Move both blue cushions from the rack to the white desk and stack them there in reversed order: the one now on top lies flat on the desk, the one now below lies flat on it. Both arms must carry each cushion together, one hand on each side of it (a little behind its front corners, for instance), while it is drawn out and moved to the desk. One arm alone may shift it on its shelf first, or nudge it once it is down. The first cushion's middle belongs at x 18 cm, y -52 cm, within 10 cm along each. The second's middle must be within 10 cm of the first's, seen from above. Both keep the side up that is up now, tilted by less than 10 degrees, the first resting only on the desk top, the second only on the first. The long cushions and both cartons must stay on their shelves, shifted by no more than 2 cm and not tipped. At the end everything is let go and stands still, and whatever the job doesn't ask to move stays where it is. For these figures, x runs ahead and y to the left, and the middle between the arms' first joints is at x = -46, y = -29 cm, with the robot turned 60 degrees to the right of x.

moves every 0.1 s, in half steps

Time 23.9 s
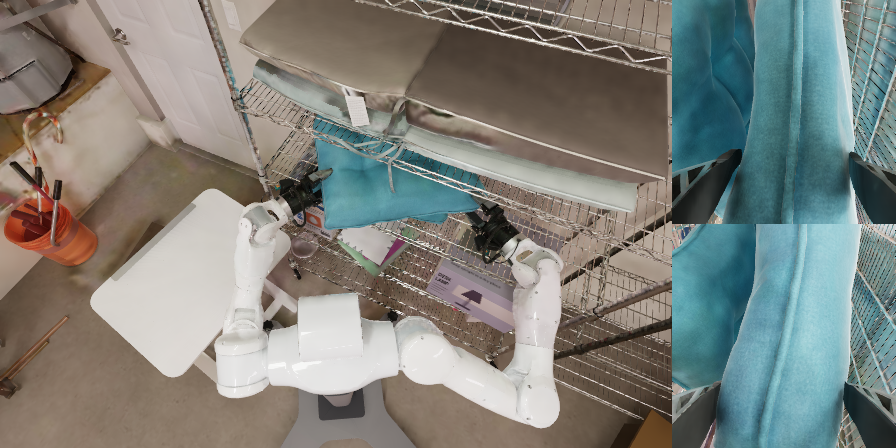C561 R597714387447505585489401499081e610729257 L498712406580499560504400493080e428763310

R432512405518490497490e430570429 L444546400510496497490
R430516411516490497490 L442550402508494497490
R427514415516490497490 L440550402508492497490
R425512421516488497490 L438550404508492499490
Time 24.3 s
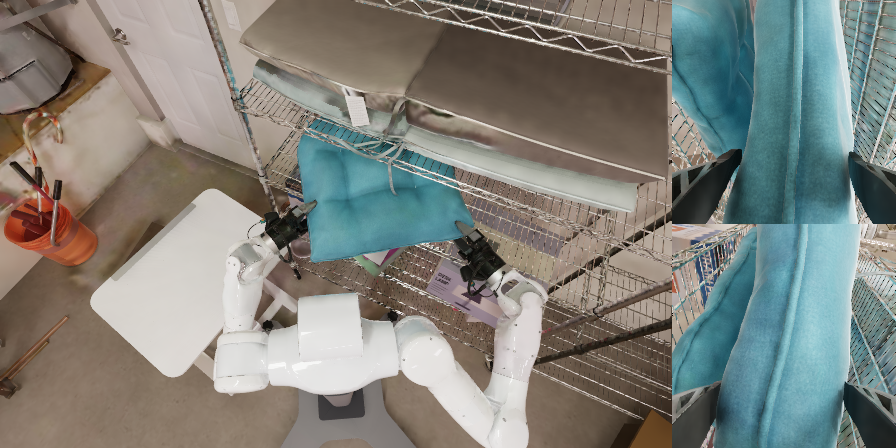C561 R585723367444500583486401491081e593742241 L485722383577490563500401484080e424770277

R423510425514488497490 L436548406506492498490
R420508431514486497490e429516453 L432546407504492498490
R418506437514486497490e449478445 L430546407504490498490
R415508442510484499490 L428548411502488498490
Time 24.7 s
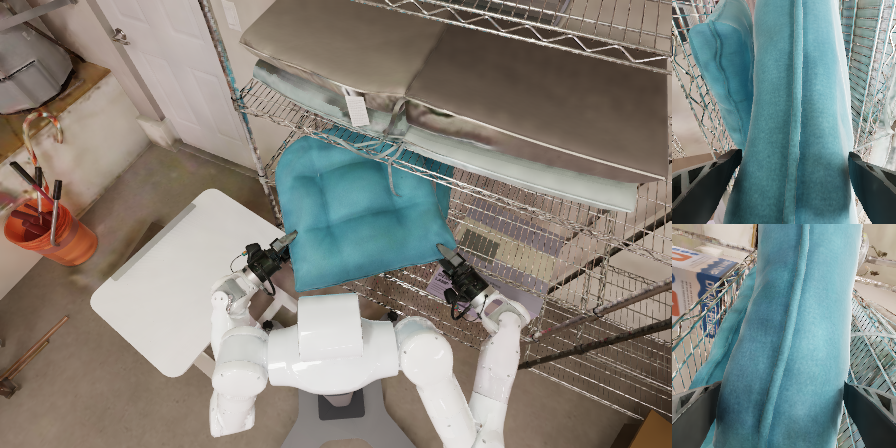C561 R571729354439497579484403483081e579744231 L470730363573485567499402479079e428766247

R413508450508482499490 L425546413500486498490e513426361
R410504460508480501490e482474473 L425536417500484500490e504414374
R410504468506478502490e489480481 L427534417498486502490
R407504476506476504490 L425530417498482504490
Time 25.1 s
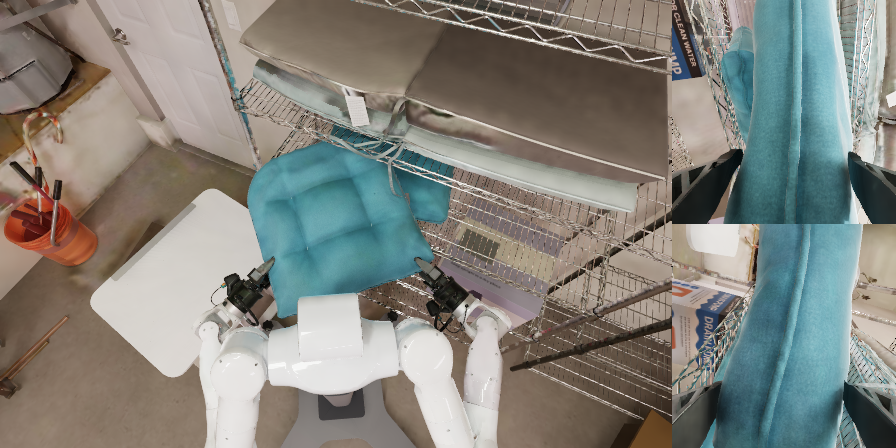C561 R556735347430496571485403480081e576740226 L454736346564482574500403477079e436751223

R405502482506474504490 L425526417498480504490e555416419
R401498488506470506490e537494516 L424518411496476506490e547400423
R394498491506468506490e562486526 L422516405496476506490
R388504489503468508490 L420520405494476506490
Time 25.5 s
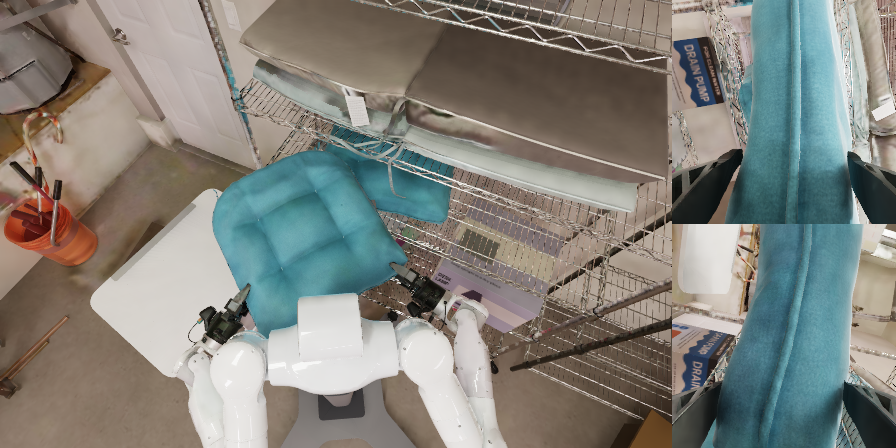C561 R537740346419495558491403479080e582739229 L437738327551484585507403477078e449734210

R382506488501468508490 L418522407492474505490e535400460
R379508486502470506490e567504556 L416528410492476503490e506402466
R377514480500472504490e572500565 L415540412488480501490
R383526479496474504490 L418554431486484499490
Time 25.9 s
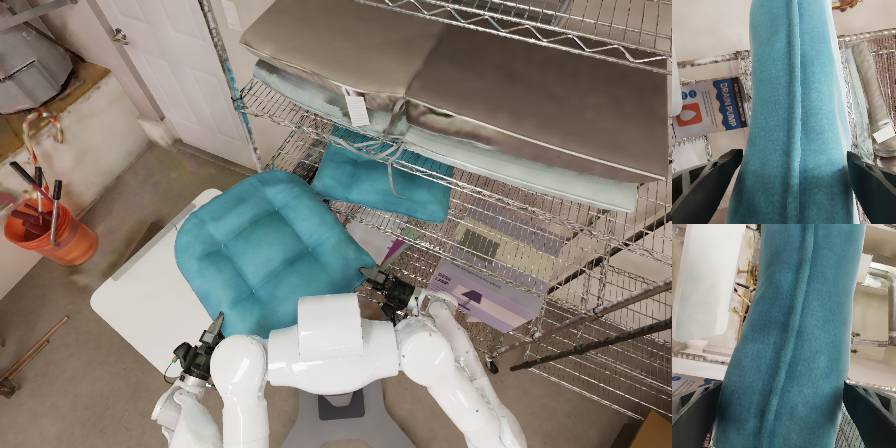C561 R514748345410496544495402482080e592741240 L419743309535488593512402483078e453720205

R389528483496478504490 L421558445486486497490
R400530492496482502490 L428562467486490497490e450494497
R408530500494484502490e504550568 L431562482488494497490e440500500
R407536512494488502490e485562573 L430572500488496495490
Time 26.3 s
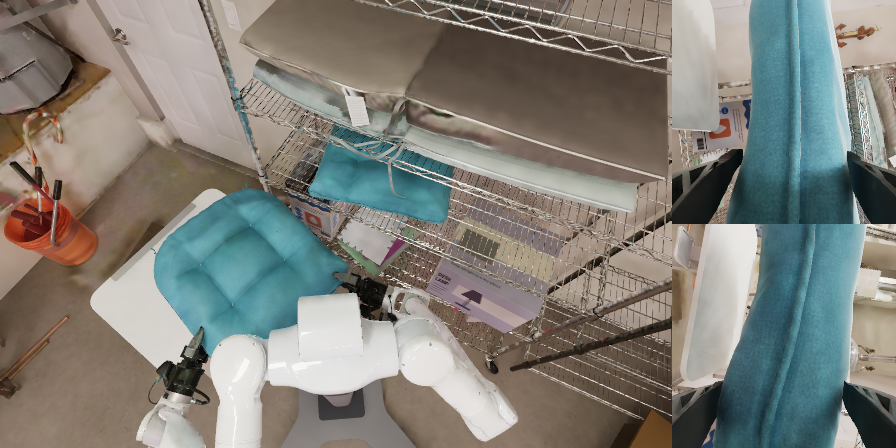C561 R495760346407502537493401488080e593751253 L403755303527494596510401491078e444720205

R402542522496488502490 L423578515488496495490
R404544536496490504490 L422578531488498495490
R405542546496492504490 L423576541488498495490e398524532
R406538556496492504490 L422572553490500497490e389516539
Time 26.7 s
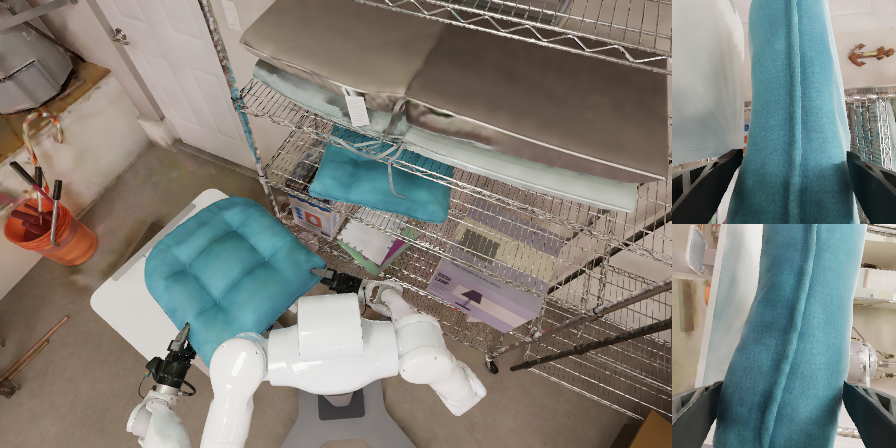C561 R477774355406507534491401494080e582766267 L386769310524499597506400497078e427728211

R408534560496492502490 L424572557488502497490
R412528563496494502490 L428566562490500497490
R416524563496494504490 L432558564490500497490e412516561
R424512559498494504490 L438548560490502497490e414500561
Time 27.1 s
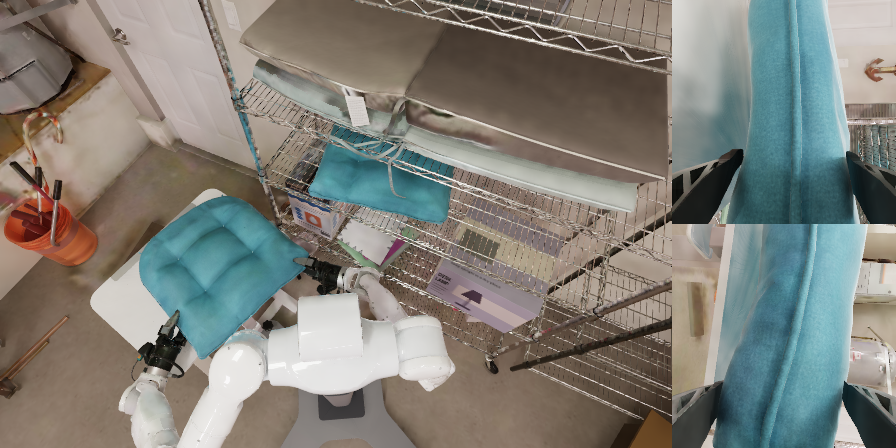C561 R462785369406511532488401499080e567774282 L371781323523503597503400502077e410734222

R430502556500494504490 L444540557492502499490
R439494548500494504490 L453532547492500499490
R445490543500494506490 L459526541494500500490e449496551
R460494524498494506490 L472524526490502501490e454478535
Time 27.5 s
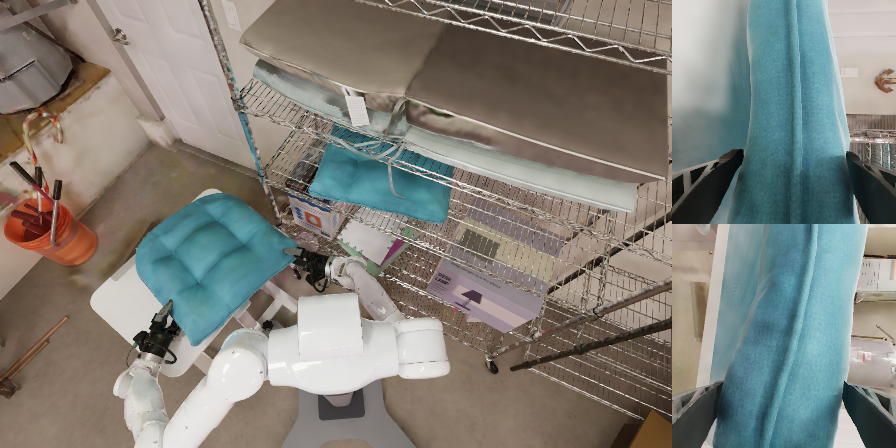C561 R452790379406514531486401502080e557775293 L362786332522505597501400505077e400735232

R473500510494494506490 L485522513486504501490
R482496501494496506490 L496520504486502501490
R486486499496496506490 L500514500488502501490
R490486495498496506490 L506516494490504501490e482474505
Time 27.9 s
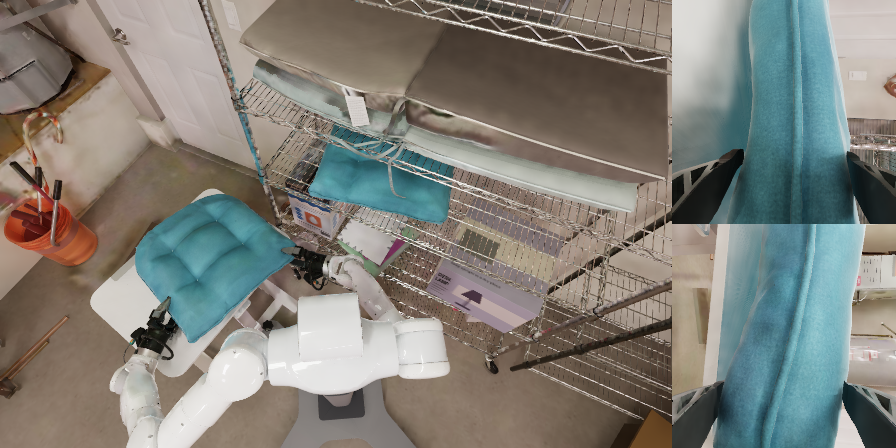C561 R450793380406514529487401506080e555775295 L360787334521509597501400509077e397733234

R492484497 L506518494492504501490e484478505
R492484497 L508518495492504501490
R492484497 L506518494492504501490
R492482497 L506518494492504501490
R492482497 L506516494492504501490
R492482497 L506516494492504501490
R492482497 L506516494492504501490
R492482497 L506516494494504502490
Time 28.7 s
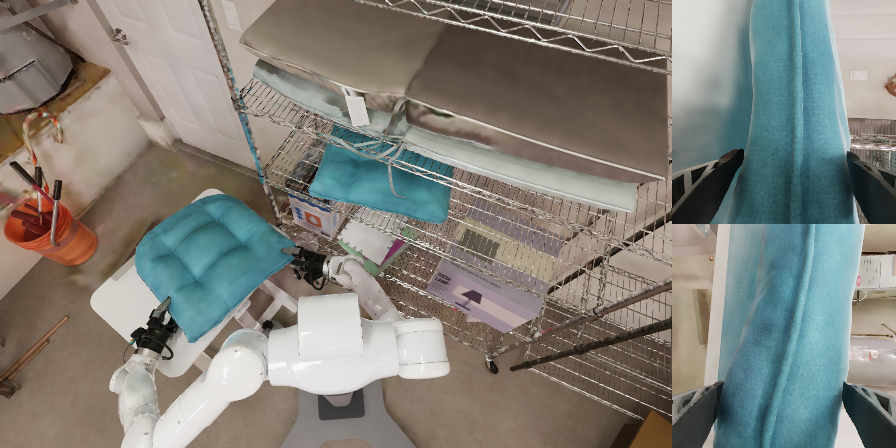C561 R450793380405514529487401506079e555775295 L360787334522509597500400509076e395731234

R492482497 L506518494494504502490
R492482497 L506516494492504501490
R492482497 L506516494492504501490
R492482497 L506516494492504501490
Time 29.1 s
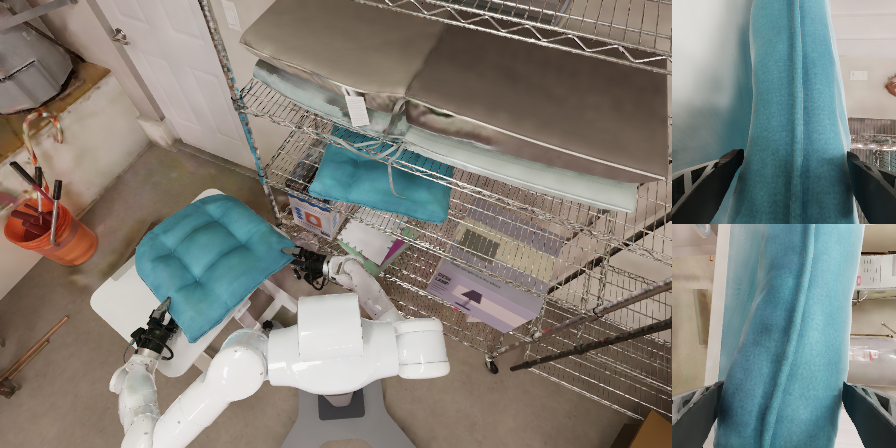C561 R450793380405515529487401507079e555775295 L360787334522509597500400509076e395731235

R492482497 L506516494492504501490
R492482497 L506516494494504502490
R494486500502498504514 L506516494494504502490
R498490502502498504509 L506516494492504501490
R502488502502496504507 L506516496492504501490
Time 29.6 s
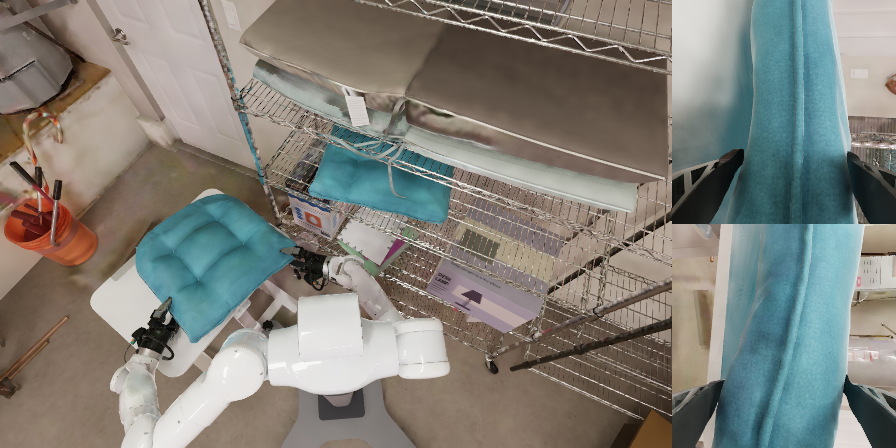C561 R450794380405515528487401507087e555775295 L361787334523509597500400510077e395731235

R508486505 L500516494494502502490e484478507
R521482511 L498516494494502504490e481474509
R531478514502502506500 L497514492492502503490
R543476517504502506500 L493514490494500504514
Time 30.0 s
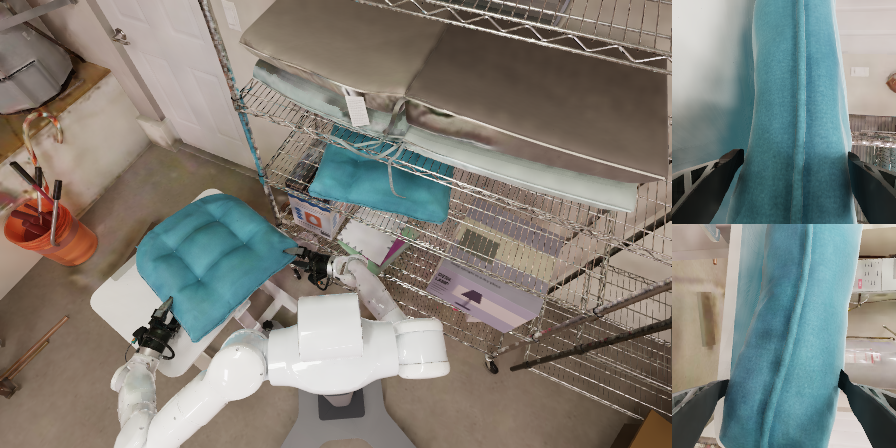C561 R454794380405515527486401507087e558775295 L362787334524509597500400510077e393728236

R546480509502500506500e542492505 L493516490494500504512
R548480507e548490503 L489524491488500503509e485482511
R544478503 L484528493484500505500e481476513
R544474503504502506500 L487530489481500509500
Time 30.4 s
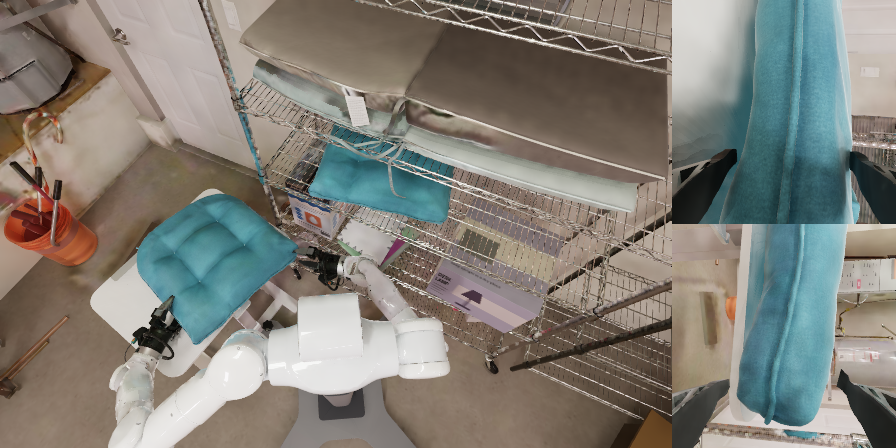C561 R463794379405515527486401507087e565773294 L361790334524514596500401514088e391726237

R546480501504502506500 L489530485481500511500
R544476499504500506500 L487518483487500509500
R542472499e544484497 L483508481494500506500
R532470502e538486502 L476508464
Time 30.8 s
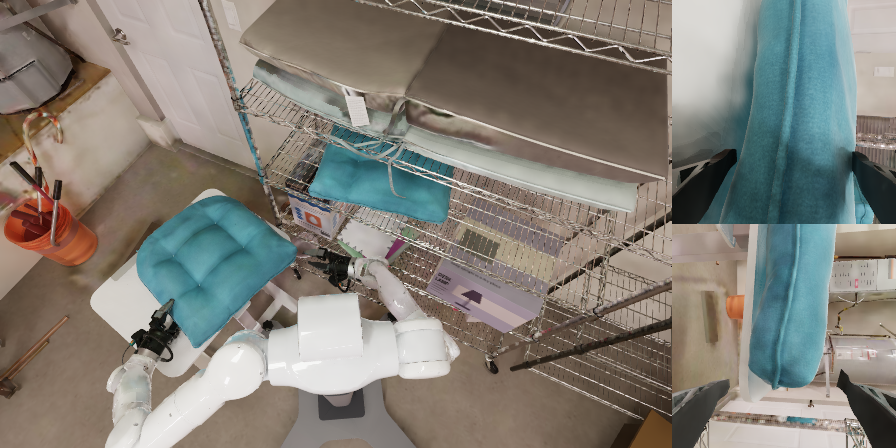C561 R472794378405515528486401506087e573771292 L360792331523520595503402520088e391724237

R518474501 L469510448496500504500e490484507
R506474502 L464512434494500504500e490482507
R504480506 L465514428494500506500
R503478508 L469514424492500505500
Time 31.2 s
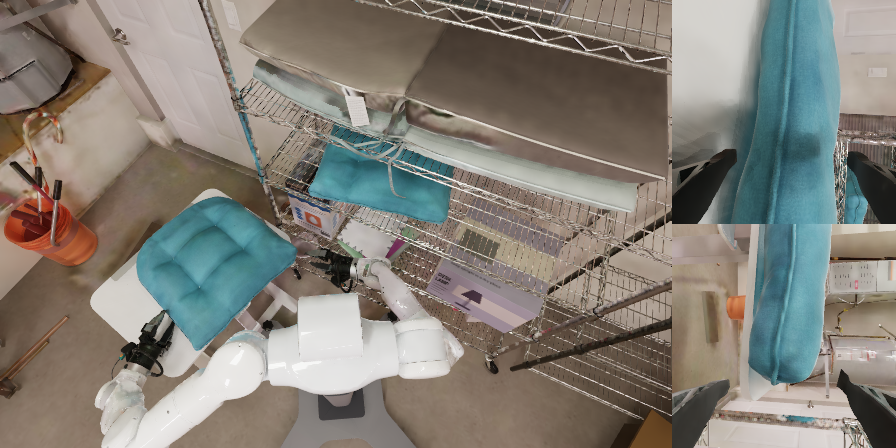C561 R474793377405515527486401506087e575770291 L355791322524519595504402518088e390722237

R503480508e513492511 L471510424492500503500
R501480508e513492513 L478508442492500503500
R499476510 L483510459492498503500
R501472514504502506500 L490508475494500504500
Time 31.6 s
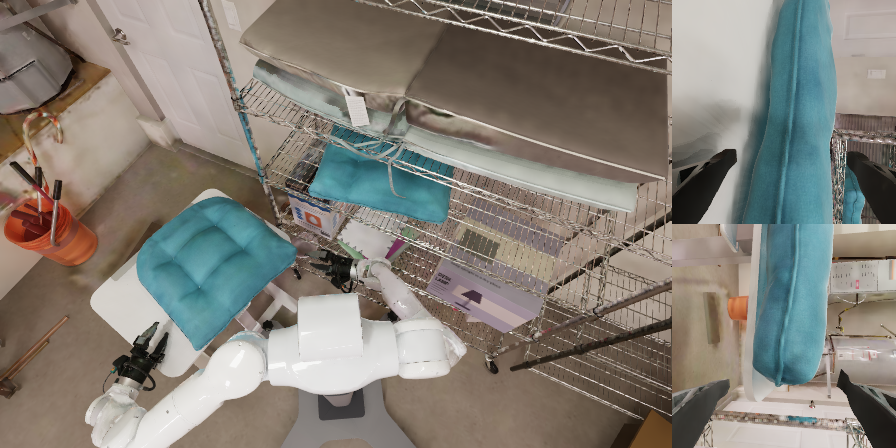C561 R474794376405515527486401507087e577770292 L352791312523519595503402519088e390722236

R501472514504502506500 L493510484494500504500
R501472512 L495512490494500504500
R501474512 L495512490494500504500
R501476512 L495510490494500504500
R501476512 L495510492494500504500
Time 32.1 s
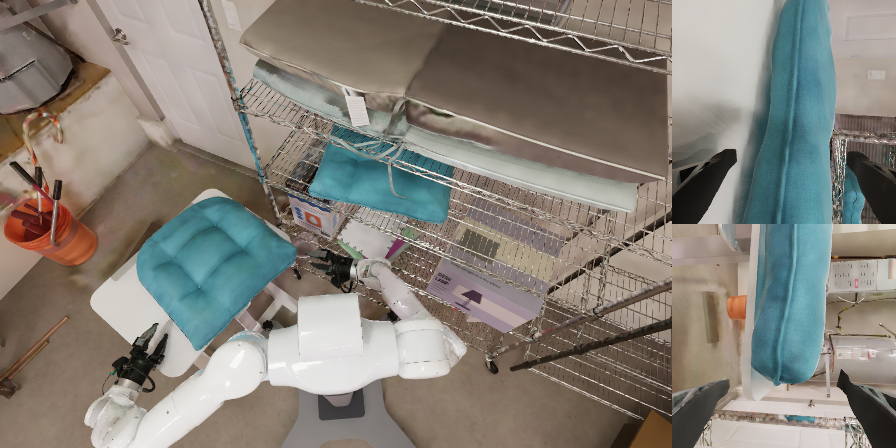C561 R474794376405515528487401507087e577770292 L352791311523519595503402519088e390722236

R501476512 L495512492494502504500
R501476512 L495512490494502504500
R501476512 L493510492494500504500
R501480512 L493510492494500504500
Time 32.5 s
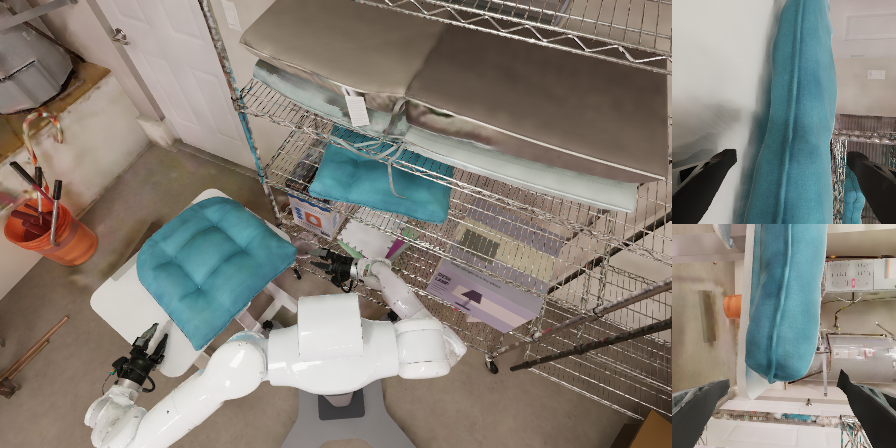C561 R474792377405513528488401506087e577770292 L352791311523519595503402519088e390722236

R500486506 L495510492494500504500
R500492502 L495510490494502504500
R500494502 L495510490494502504500
R500494502 L493510492494500504500
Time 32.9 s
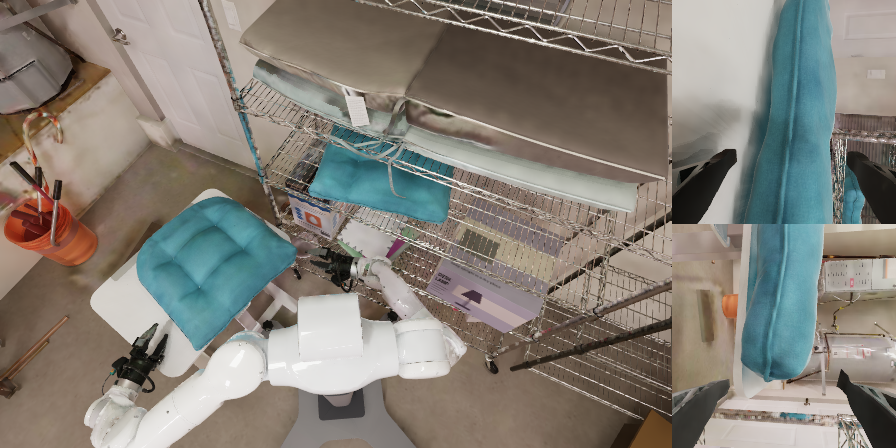C561 R474791378405513528489401506087e577769292 L352791311523519595503402519088e390722236

R500494502 L494510494494500504500
R500494502 L495510492494500504500
R500494502 L495510490494500504500
R500494502 L495512490494500504500
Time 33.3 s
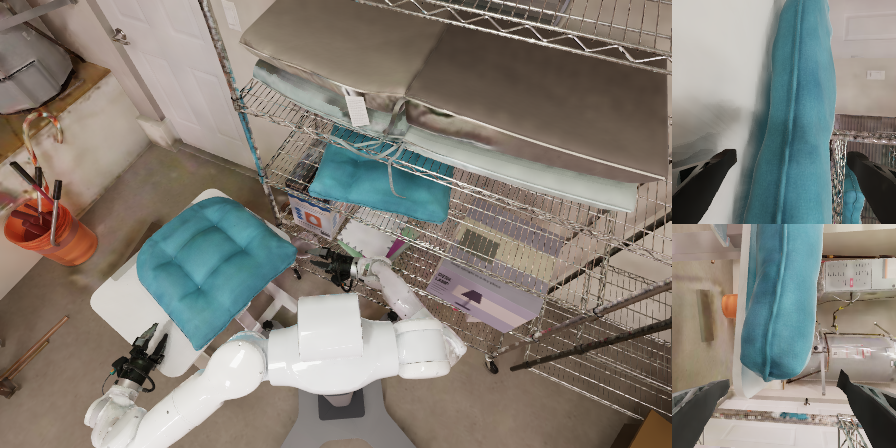C561 R474791378405513528489401506087e577769292 L352791311523519595503402519088e390722236

R500496502 L495512492494502504500
L495510492494502504500
L495510492494500504500
L495510492494500504500
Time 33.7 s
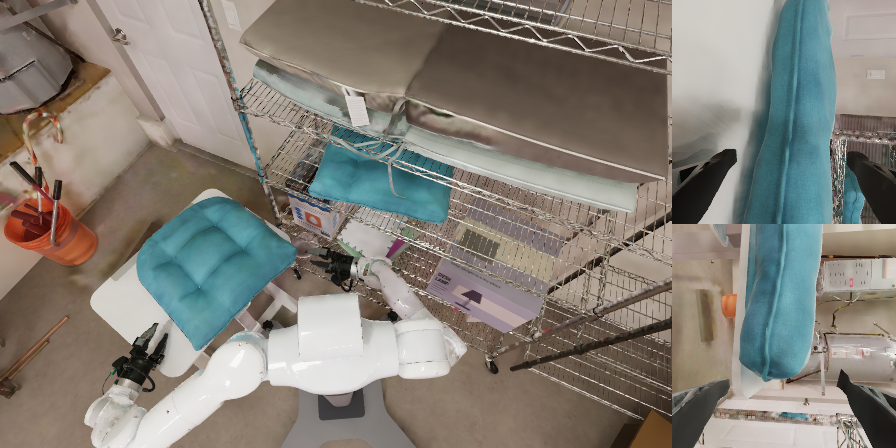C561 R474791378405512528489401506087e577769293 L352791311523519595503402519088e390722236

L495510490494500504500
L495510490494500504500
L495510490494502504500
L495510490494502506500
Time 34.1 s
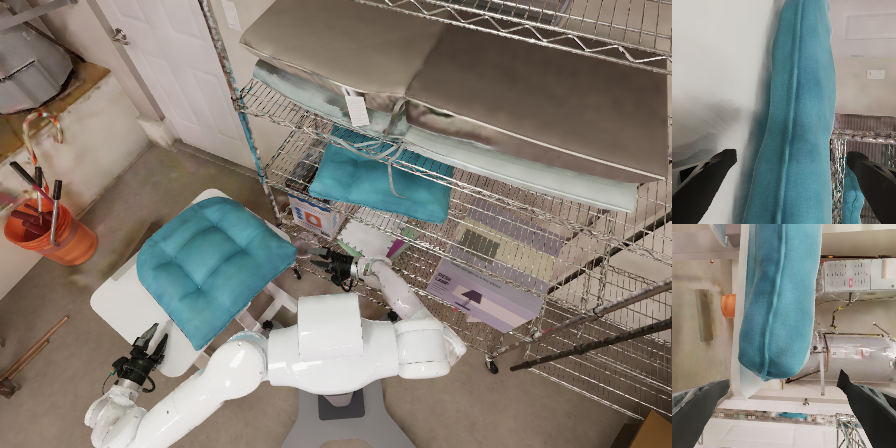C561 R474791378405512528489401506087e577769293 L352791311523519595503402519088e390722236

L493512492494500506500
L495510492494500504500
L495510492494500504500
L495510492494500504500
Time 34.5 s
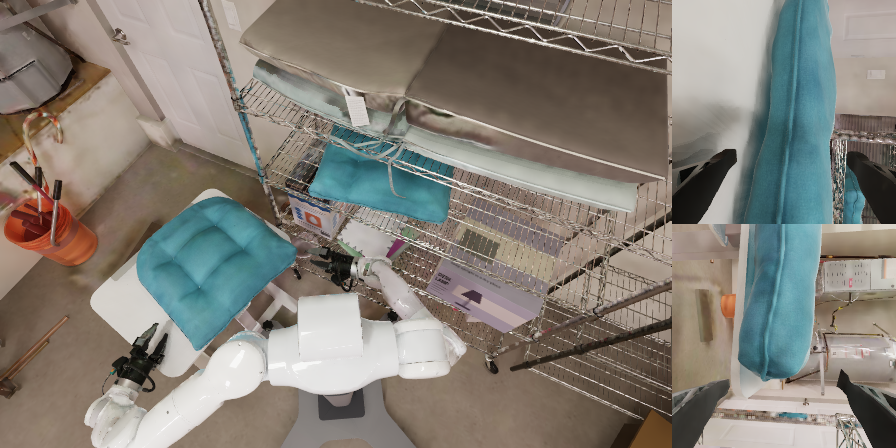C561 R474791378405512528489401506087e577769293 L352791311523519595504402519088e390722236

L495510490494502504500
L495512490494502504500
L493512492492500503500
L495510492494500504500
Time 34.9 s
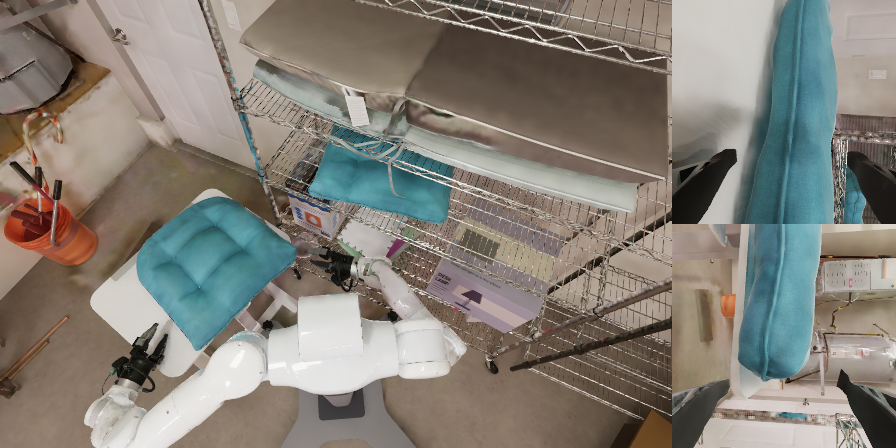C561 R474791378405512528489401506087e577769293 L352791311523520595504402519088e390722236

L495508492494500504500
L495510492494500504500
L495510492494502504500
L495512490494502504500
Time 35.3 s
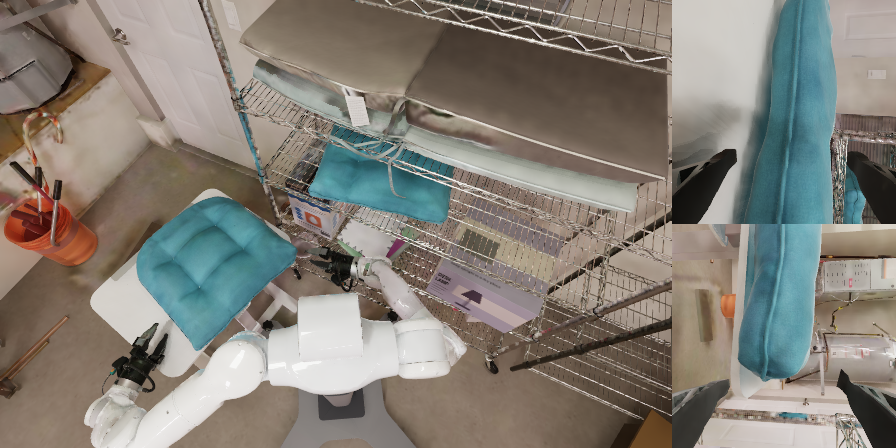C561 R474791378405512528489401506087e577769293 L352791311523520595504402519088e390721236

L495510492494500504500
L495510492494500504500
L495510490494500504500
L495512490494500504500
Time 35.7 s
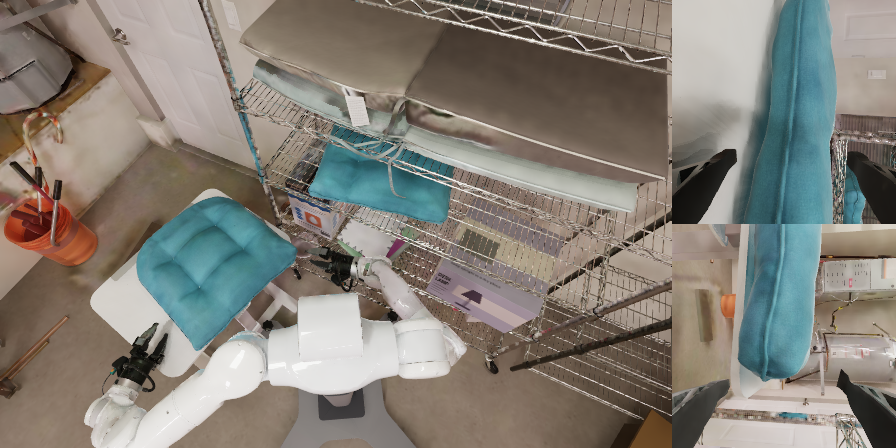C561 R474791378405512528489401506087e577769293 L352791311523520595504402519088e390721236

L495512490494502504500
L495510492494502504500
L493510492494500504500
L493510492494500504500
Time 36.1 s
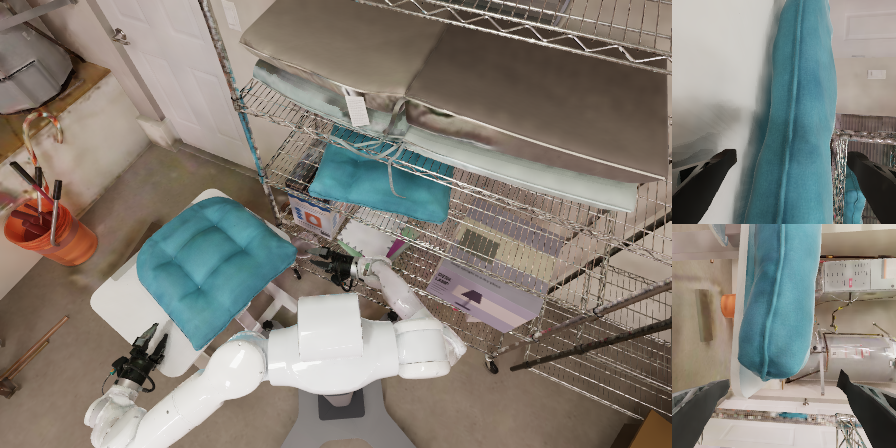C561 R474791378405512528489401506087e577769293 L352791311523520595504402519088e390722236

L495510492494500504500
L495510492494500504500
L495510490494502504500
L495510490494502504500
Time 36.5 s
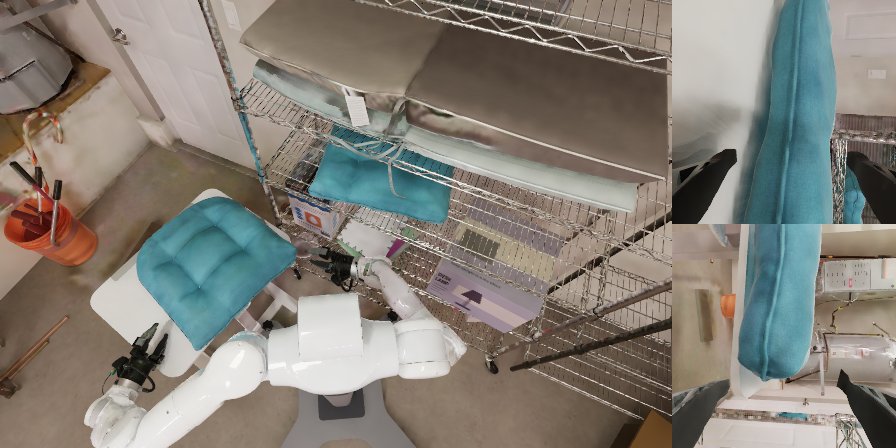C561 R474791378405512528489401506087e577769293 L352791311523520595504402519088e390721236

L493512492494500504500
L495510492494500504500
L495510492494500504500
L495510492494500504500
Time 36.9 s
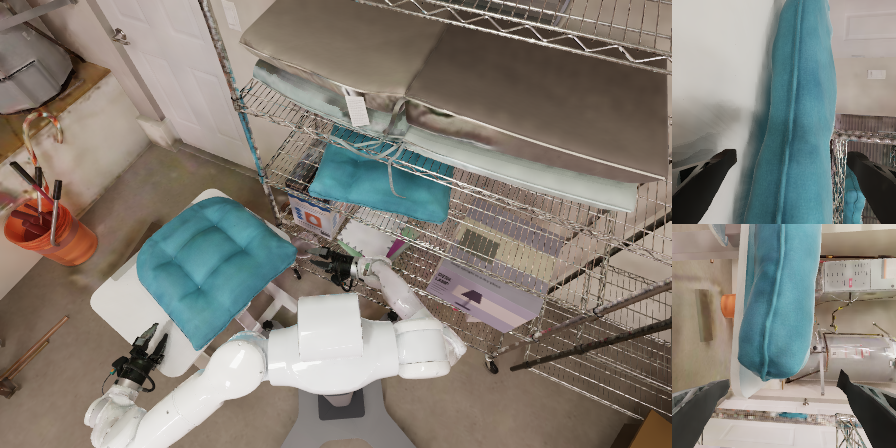C561 R474791378405512528489401506087e577769293 L352791311523519595504402519088e390721236

L495512490494500504500
L495510490494502504500
L495510490494502504500
L493510492494500504500
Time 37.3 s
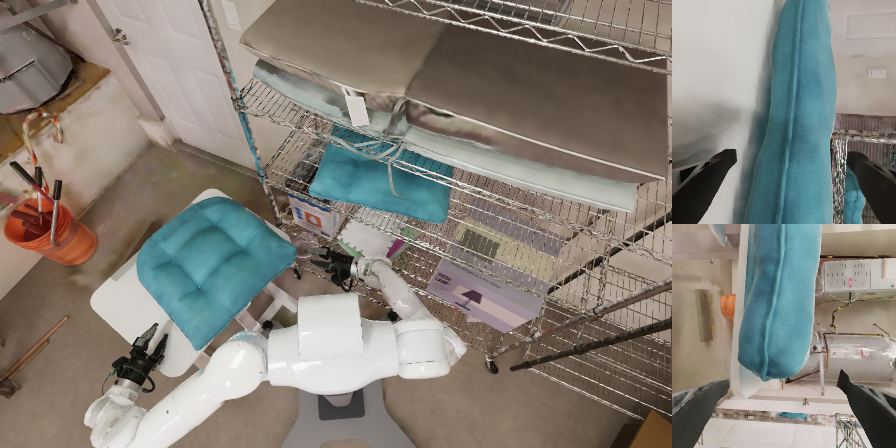C561 R474791378405512528489401506087e577769293 L352791311523520595504402519088e390721236

L495510492494500504500
L495510492494500504500
L495512492494500504500
L495512490494502504500
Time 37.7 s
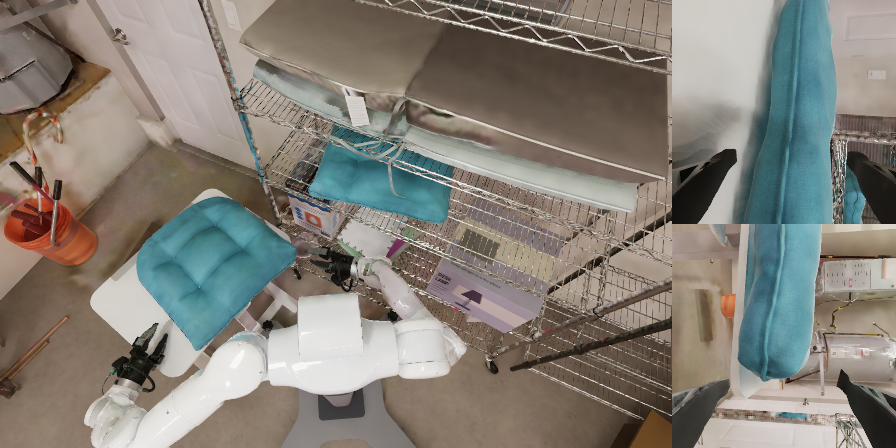C561 R474791378405512528489401506087e577769293 L352791311523519595504402519088e390721236

L495510492494502504500
L493510492494500504500
L495510492494500504500
L495510492494500504500
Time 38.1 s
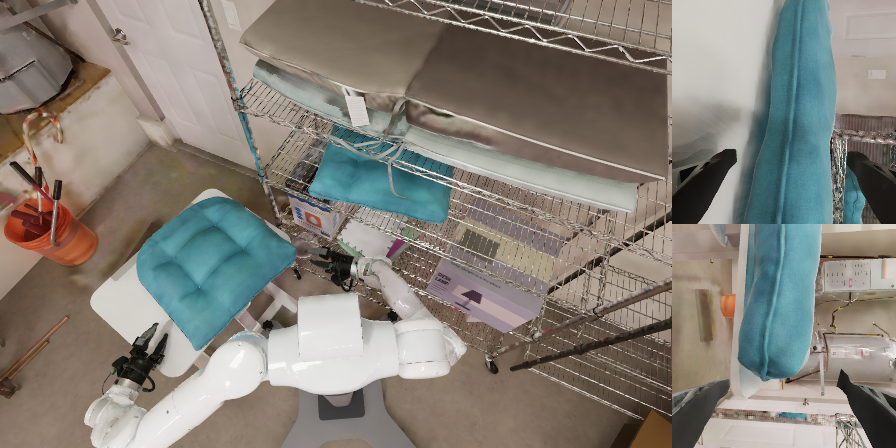C561 R474791378405512528489401506087e577769293 L352791311523519595504402519088e390721236

L495510490494500504500
L495510490494502504500
R510494499498502498500 L497498492498500506500
R520488497 L499484492501500508500
